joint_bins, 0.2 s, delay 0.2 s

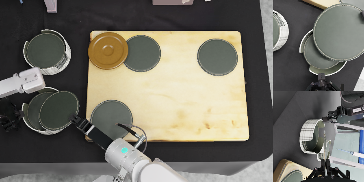R joints -7 55 -39 -122 -57 -2 10, 324 -39 86, 55 74 -38, 23 30 92, 3. L joints -96 43 124 -112 -87 46 8, 340 108 44, 11 -24 -97, -90 -43 0, 0. Camera 157 -201 873, 29 3 -96, 3 -100 -2

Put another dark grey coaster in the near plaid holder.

134 122 125 132 127 123 131 0 128 128 128 128 128 128 128 0
